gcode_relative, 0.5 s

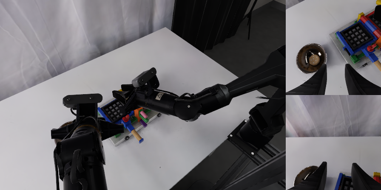R 334 64 242, 89 38 -25, 32 -91 -26, 36. L 282 194 246, 63 -21 -74, -47 -87 -15, 26. Camera 0 227 697, 49 -37 -79, -60 -80 0

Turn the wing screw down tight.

T1 G91 G1 X-12.4 Y-51.1 Z41.1 A-0.1 B-1.0 C10.9 S36.9
T2 G91 G1 X14.1 Y-24.6 Z-6.8 A6.8 B6.0 C-9.9 S25.2
